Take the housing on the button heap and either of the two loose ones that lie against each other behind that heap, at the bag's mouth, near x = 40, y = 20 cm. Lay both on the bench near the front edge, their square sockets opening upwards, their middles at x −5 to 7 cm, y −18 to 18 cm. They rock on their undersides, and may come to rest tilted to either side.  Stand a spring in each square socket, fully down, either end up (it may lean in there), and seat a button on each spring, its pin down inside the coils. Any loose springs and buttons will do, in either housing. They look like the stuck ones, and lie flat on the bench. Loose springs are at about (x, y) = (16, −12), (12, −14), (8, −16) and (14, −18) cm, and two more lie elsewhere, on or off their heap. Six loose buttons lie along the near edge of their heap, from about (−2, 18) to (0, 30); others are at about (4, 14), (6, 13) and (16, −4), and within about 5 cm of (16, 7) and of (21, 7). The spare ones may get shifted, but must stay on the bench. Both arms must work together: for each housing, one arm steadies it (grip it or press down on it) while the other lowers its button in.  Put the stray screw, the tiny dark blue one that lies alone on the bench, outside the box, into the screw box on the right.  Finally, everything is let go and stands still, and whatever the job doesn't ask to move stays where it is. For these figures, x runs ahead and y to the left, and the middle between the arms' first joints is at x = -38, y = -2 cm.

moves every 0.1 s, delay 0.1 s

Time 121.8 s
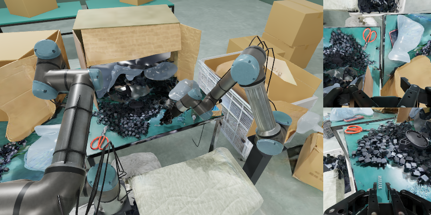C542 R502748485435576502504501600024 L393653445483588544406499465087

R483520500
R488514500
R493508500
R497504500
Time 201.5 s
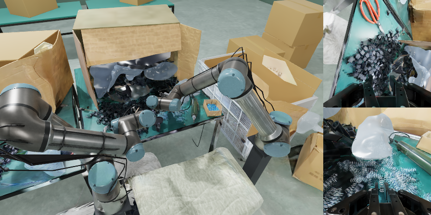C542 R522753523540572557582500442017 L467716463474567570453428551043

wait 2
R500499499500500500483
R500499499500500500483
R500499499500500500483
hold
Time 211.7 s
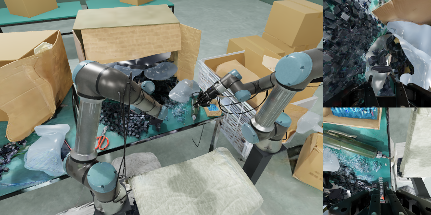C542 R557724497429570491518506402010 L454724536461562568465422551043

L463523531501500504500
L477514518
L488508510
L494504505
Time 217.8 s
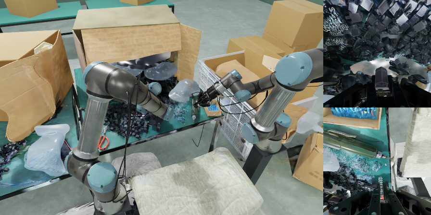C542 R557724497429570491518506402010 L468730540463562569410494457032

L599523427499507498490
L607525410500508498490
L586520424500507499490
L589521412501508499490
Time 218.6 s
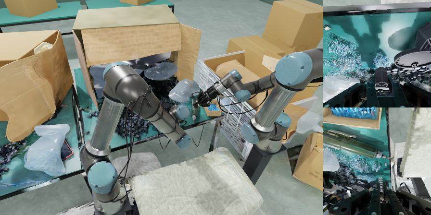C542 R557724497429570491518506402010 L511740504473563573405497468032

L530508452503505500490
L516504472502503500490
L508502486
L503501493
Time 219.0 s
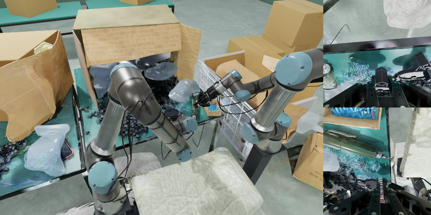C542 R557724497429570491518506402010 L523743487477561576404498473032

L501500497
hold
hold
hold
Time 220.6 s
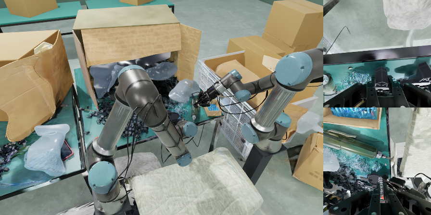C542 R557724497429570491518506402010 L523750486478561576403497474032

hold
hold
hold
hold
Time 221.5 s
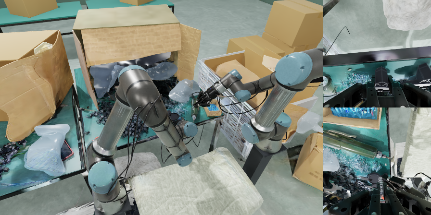C542 R557724497429570491518506402010 L523750486477561576404497474032

L500493500501500500516
L500489500
L500482500
L500477499
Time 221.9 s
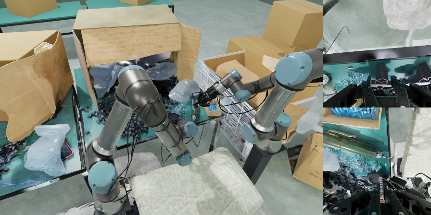C542 R557724497429570491518506402010 L523749486477561576404497474049

L500470499495504494477
L501465499490509489477
L501461499486513484477
L501458499483515481490
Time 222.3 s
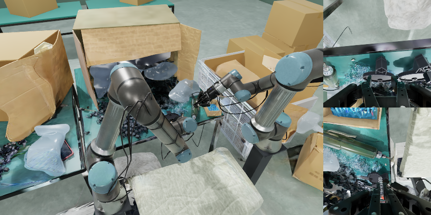C542 R557724497429570491518506402010 L523742486481564575403500476043

L502456499482517479490
L503454498481517478500
L503453498481518478500
L503453498481518477500
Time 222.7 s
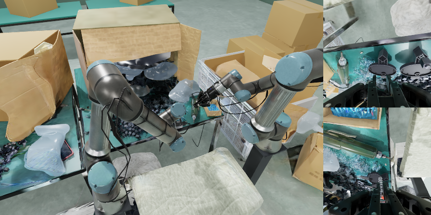C542 R557724497429570491518506402010 L524732486502576565402513487027

L503452498482518477500
L503451498482518477500
L503451498482518477500
L502451498481518477500
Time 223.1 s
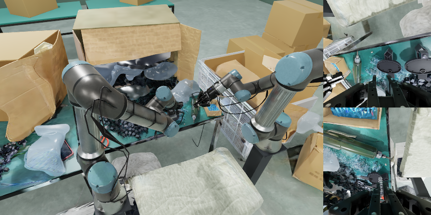C542 R557724497429570491518506402010 L524721485526583549405530498027

L502462498486514483500
L501474499490509488500
L501484499495505493500
L500492499498503496500
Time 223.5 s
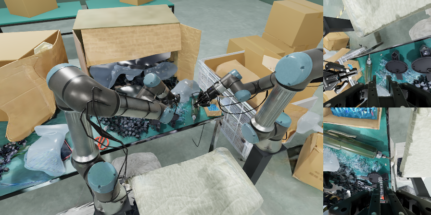C542 R557724497429570491518506402010 L525712485543583534411545504027

L500496500
hold
hold
hold
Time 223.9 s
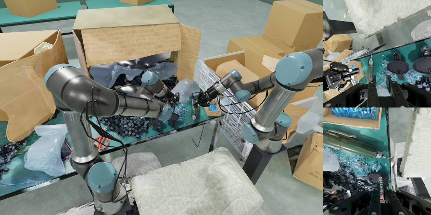C542 R557724497429570491518506402010 L524710485546583532412547505027

hold
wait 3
L495506499497498500500
L481518498491492499500
L460535496481484496500
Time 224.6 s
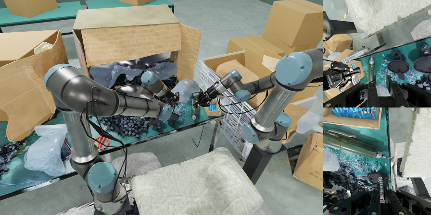C542 R557724497429570491518506402010 L524710485546582533412547505027

L435554491470474492500
L414568484460464488500
L398575473451455484500
L417559476460462487500
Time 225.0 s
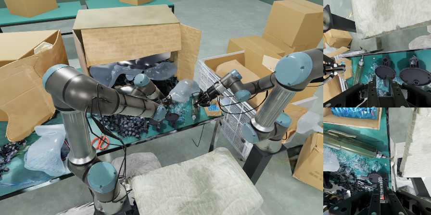C542 R557724497429570491518506402010 L511721484546586523416550478027

L413557466456457484500
L413553458453453482500
L411550450448448479500
L414543445446445477500
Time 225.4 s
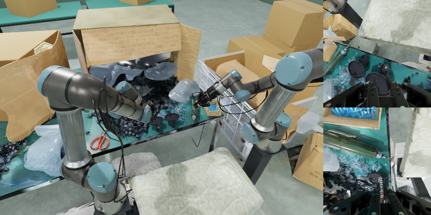C542 R557724497429570491518506402010 L489736477551586508439543433027

L425533446449448477500
L440523452456454479500
L457514463467465483500
L473508475478477489500
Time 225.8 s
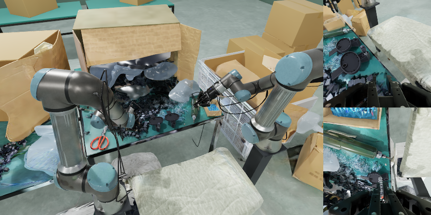C542 R557724497429570491518506402010 L472744466563578499477518404027

L485504485487487493500
L492502492493493496500
L496501496496497498500
L498501497
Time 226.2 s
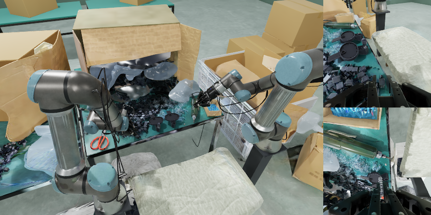C542 R557724497429570491518506402010 L465746461570571499496502400027

L499501498
hold
hold
hold
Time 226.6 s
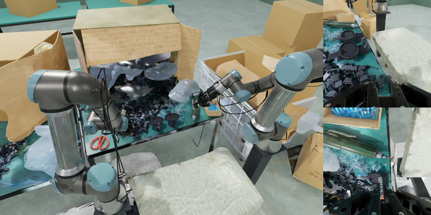C542 R557724497429570491518506402010 L465746460571571498497500400027

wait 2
R497501500
R488505498
R475509496500500499491
R459515491
R445521485
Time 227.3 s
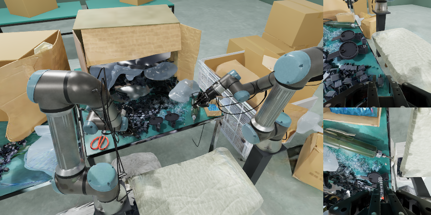C542 R554725497429570491518506402010 L465746460571571498497500400027

R434526477
R428529468501500501491
R429531462
R437529461500500503491
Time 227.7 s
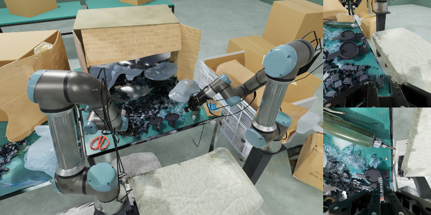C542 R542730493430571491518506402010 L465746460571571498497500400027

R451523466
R468516476
R481509485
R490505492
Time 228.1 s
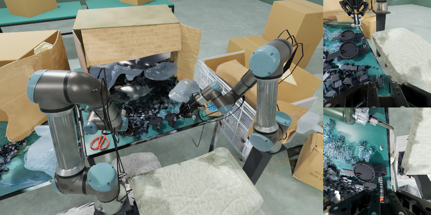C542 R527737484428569491518506402010 L465746460571571498497500400027

R495502496
R498501499
hold
hold
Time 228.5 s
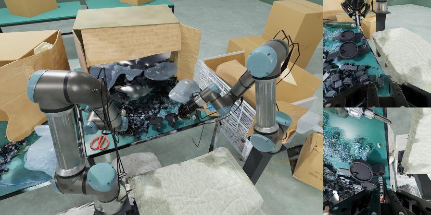C542 R525738483428569491518506402010 L465746460571571498497500400027

hold
R500501500
R500502500
R501503499
R501503499
R501504499
R502504498
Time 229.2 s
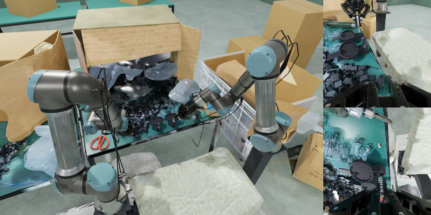C542 R525738483428569491518506402010 L465746460571571498497500400027

R502505498
R502504498
R501504499
R501504499
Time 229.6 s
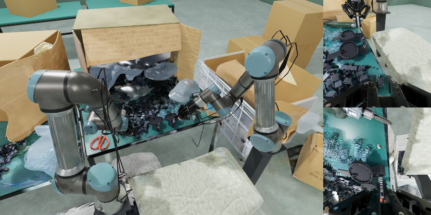C542 R525739483428569491518506402010 L465746460571571498497500400027

R501504499
R501504499
R501504499
R501505499
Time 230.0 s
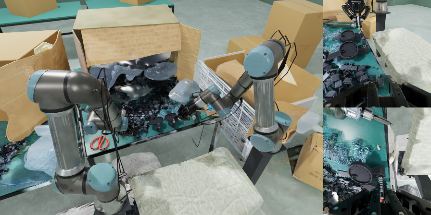C542 R525740483428569491518506402010 L465746460571571498497500400027

R501505499
R501505499499500499491
R501504499
R501504500
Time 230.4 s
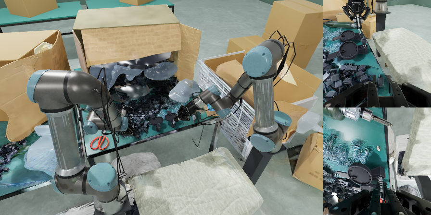C542 R525741483428569491518506402010 L465746460571571498497500400027

R501504500
R500504500
R500504500
R500504500
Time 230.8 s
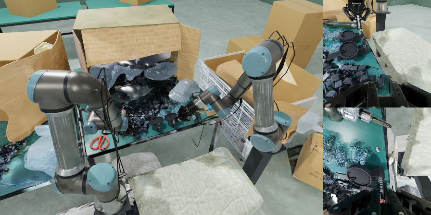C542 R526742482429569491518505402010 L465746460571571498497500400027

R500504500
R500504500
R500504500
R500504500
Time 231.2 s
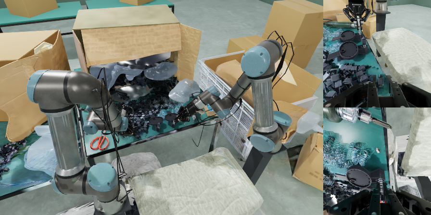C542 R526743483429569491518505402010 L465746460571571498497500400027

R500503500
R500502500
hold
hold
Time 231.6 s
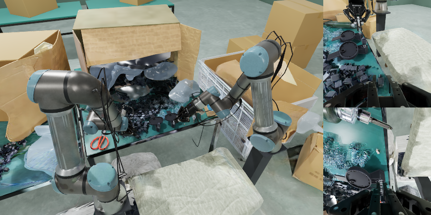C542 R526743483429569491518505402010 L465746460571571498497500400027

hold
hold
R500500500500500500515
R500500500500500500515
R500500500500500500515
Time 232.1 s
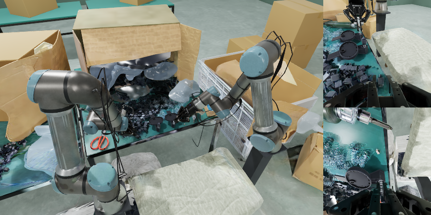C542 R526744483429569491518505402010 L465746460571571498497500400027

R500500500500500500515
R500494500500500500514
R500489500
R500481500
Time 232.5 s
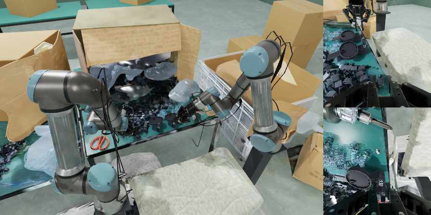C542 R526743483429569491518505402025 L465746460571571498497500400027

R500474500
R500472500500499499476
R500471500499498499476
R500478500499498499476
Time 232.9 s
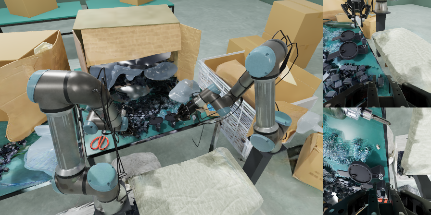C542 R526739483429569491518505402025 L465746460571571498497500400027

R500485500
R500491500499499500483
R500495500
R500497500
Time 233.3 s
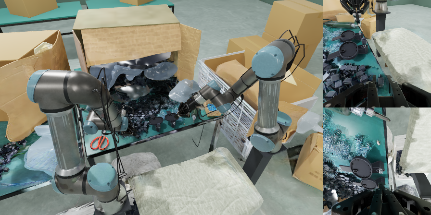C542 R526734482429570489520504402001 L465746460571571498497500400027

hold
hold
hold
hold
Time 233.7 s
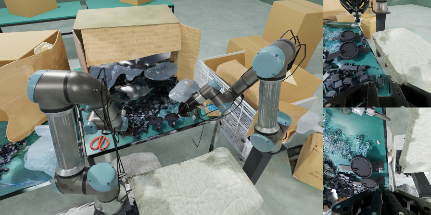C542 R526733482429570488520504402001 L465746460571571498497500400027

hold
R491510519499500499500
R475529555497499498500
R468540572496498497500
R472536564496498498500
R481527546497498498500
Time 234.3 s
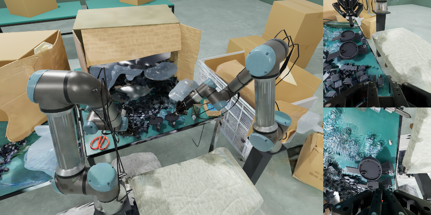C542 R521738492430570487521502402001 L465746460571571498497500400027

R490516526
R495509513
R498505505
R499503502
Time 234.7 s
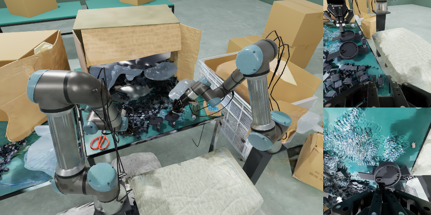C542 R518743501431571485522500402001 L465746460571571498497500400027

hold
hold
hold
hold
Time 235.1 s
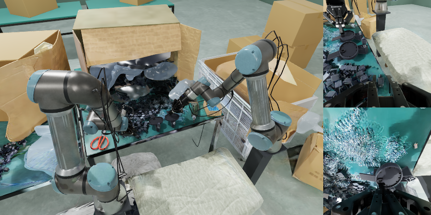C542 R517744501431571484522500402001 L465746460571571498497500400027

R500501499
hold
R500502499
R500503499
R500504499
R501505499
R501505500
R500504500
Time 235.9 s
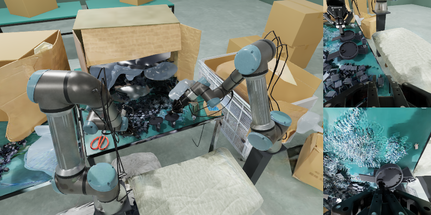C542 R517744501431571484522500402001 L465746460571571498497500400027

R500503500
hold
hold
hold
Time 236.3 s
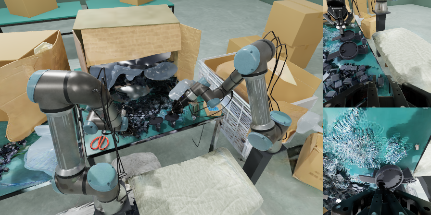C542 R517745501431571484522500402001 L465746460571571498497500400027

hold
L505507500
L515519500
L520526499500499500500
L518523499
L513517499
L507510499
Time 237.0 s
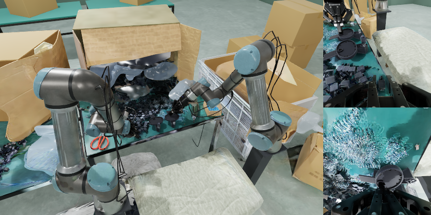C542 R517745501431571484522500402001 L468751461571571499498500400027

L503506499
L502503499
L501502499
hold
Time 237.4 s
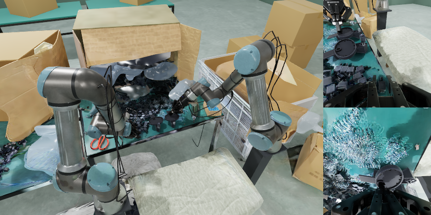C542 R517745501431571484522500402001 L470752461571571499498501400027

hold
hold
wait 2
L500500500500500500473
L500500500500500500473
